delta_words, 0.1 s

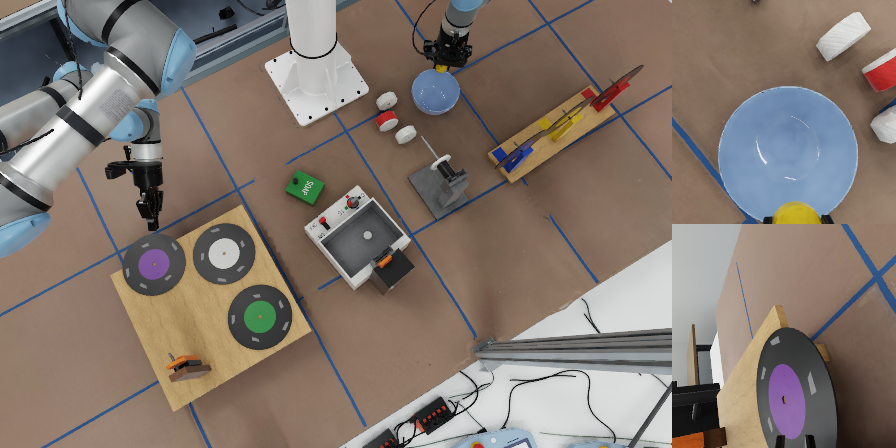R -503 1293 338, -1 54 -84, 1 84 54, 17. L 311 1289 832, 0 100 0, -99 0 15, 37. Camera 1445, 0 97 26, 100 0 0

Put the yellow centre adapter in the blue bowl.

R open 1 L right 6 down 3 away 13 cw 2 close 37
